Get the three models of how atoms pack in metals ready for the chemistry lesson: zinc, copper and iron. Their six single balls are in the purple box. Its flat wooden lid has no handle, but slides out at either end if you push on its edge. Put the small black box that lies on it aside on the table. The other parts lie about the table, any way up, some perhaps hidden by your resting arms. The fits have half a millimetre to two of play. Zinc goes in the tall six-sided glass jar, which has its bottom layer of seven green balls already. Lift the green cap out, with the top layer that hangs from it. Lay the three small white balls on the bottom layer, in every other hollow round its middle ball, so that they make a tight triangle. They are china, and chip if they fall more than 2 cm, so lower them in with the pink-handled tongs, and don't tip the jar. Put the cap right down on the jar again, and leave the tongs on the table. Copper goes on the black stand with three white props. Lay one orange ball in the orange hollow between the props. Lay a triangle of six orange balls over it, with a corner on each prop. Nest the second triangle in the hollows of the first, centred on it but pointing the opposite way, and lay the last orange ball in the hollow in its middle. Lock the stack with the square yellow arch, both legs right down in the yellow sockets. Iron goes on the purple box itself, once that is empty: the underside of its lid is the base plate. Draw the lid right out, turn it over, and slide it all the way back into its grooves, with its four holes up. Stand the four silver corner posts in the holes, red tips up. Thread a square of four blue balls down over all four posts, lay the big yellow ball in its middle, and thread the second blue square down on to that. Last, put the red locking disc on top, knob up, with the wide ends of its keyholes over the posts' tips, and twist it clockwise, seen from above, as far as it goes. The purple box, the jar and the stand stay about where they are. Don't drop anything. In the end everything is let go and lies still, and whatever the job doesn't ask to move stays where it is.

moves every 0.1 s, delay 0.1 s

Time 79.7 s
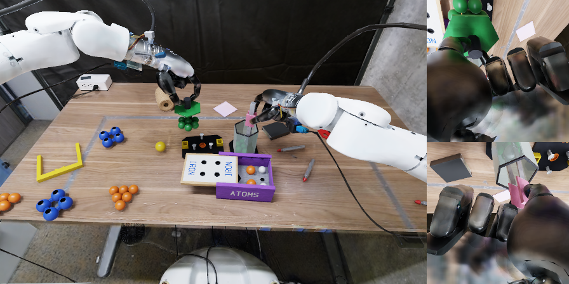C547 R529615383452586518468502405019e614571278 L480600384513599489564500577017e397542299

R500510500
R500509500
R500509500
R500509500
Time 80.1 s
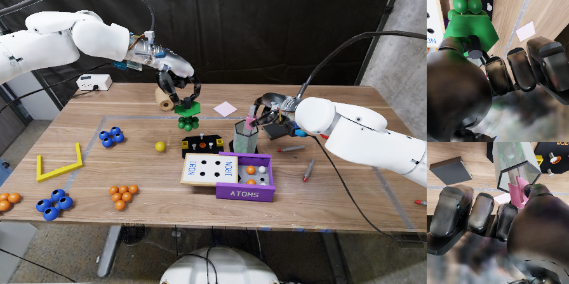C547 R529618383452586518468502405019e614572277 L480600384513599489564500577017e397542299

R500507500
R500503500
R500501500
hold
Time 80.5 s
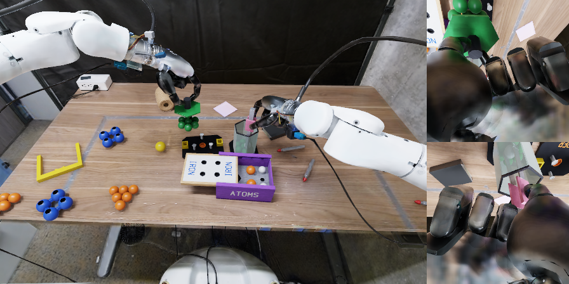C547 R529620383452586517468501405019e613572277 L480600384513599489564500577017e397542299

hold
hold
hold
R500500500499500500508
R499500500499500500508
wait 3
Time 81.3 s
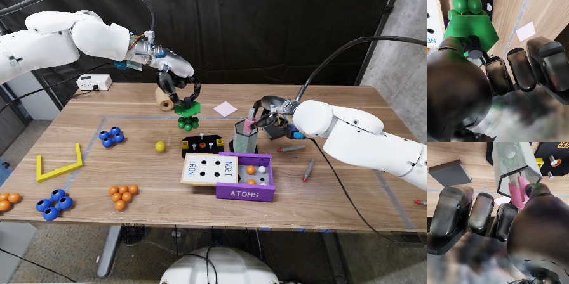C547 R529620383452586517468501405021e613572277 L480600384513599489564500577017e397542299

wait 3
R500497501
R500495502
R500492502
R499490501
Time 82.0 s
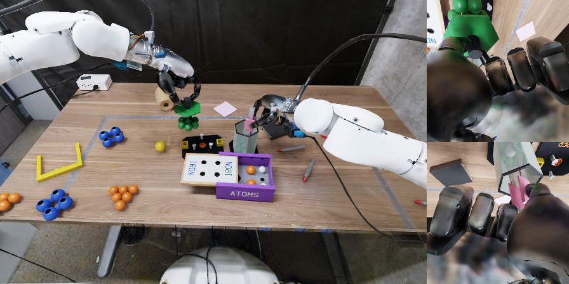C547 R529619383452586516468500405022e613572278 L480600384513599489564500577017e397542299

R499489501
R499488501
R500492501
R501496501
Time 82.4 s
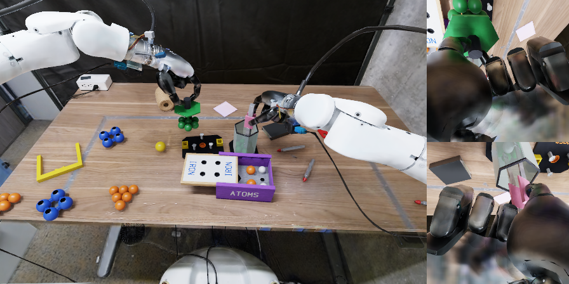C547 R529616384452586516468500405022e613571279 L480600384513599489564500577017e397542299

hold
hold
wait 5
R497486503
R494472507
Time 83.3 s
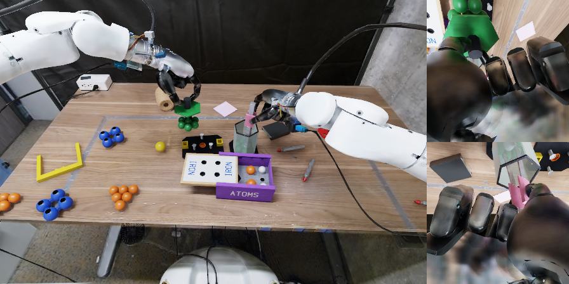C547 R529615383452586516468500405022e614570280 L480600384513599489564500577017e397542299

R494458509
R495452507
R498457500501495501500
R501461495501490501500
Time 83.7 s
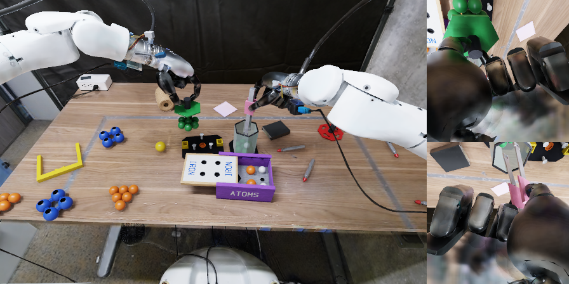C547 R527599384451586514471499404022e615564283 L480600384513599489564500577017e397542299

R507478487501486499500
R510489481501483499500
R511502475499482499500
R513506476498482498500
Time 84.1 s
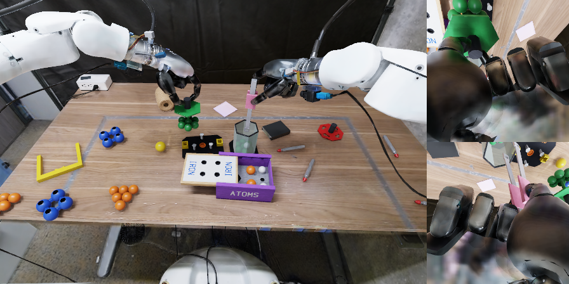C547 R528594375449586499499499400022e624554277 L480600384513599489564500577017e397542299

R512508477498482498500
R512508477499482499500
R512509477498482499500
R511510477498482499500e501503494
